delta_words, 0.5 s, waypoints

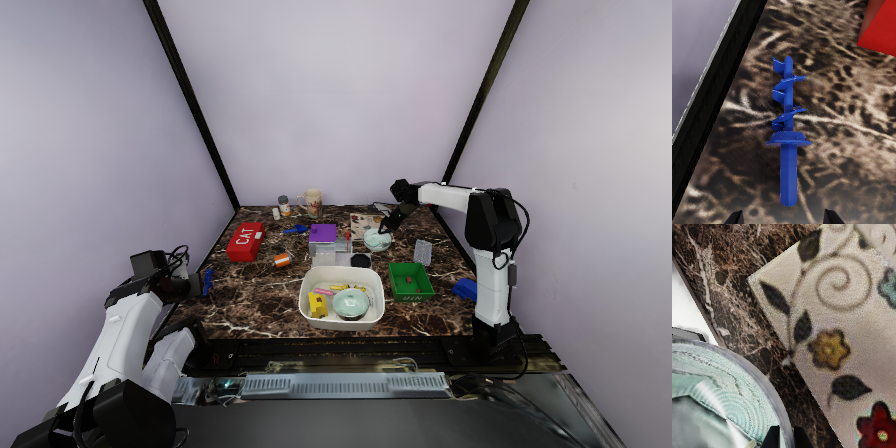R 193 548 591, -46 88 10, 54 18 82, 9. L -468 563 337, -21 81 55, 94 1 34, 42. Camera 643, 0 65 76, 100 0 0

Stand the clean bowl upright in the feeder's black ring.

R left 30 down 1 near 47 tipaway 1 ccw 14 tipleft 3 close 9 L close 1
